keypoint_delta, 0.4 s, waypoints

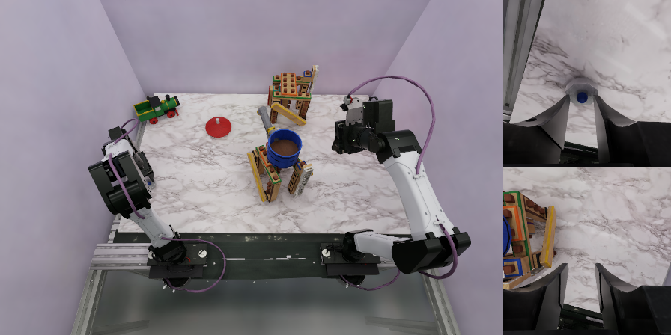R 306 674 465, -20 73 65, 96 0 28, 39. L -399 907 439, -9 98 15, 85 0 52, 33. Camera 939, 2 87 48, 100 -2 0

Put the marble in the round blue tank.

R500500500504500501496500499 L501501500477501486522501513
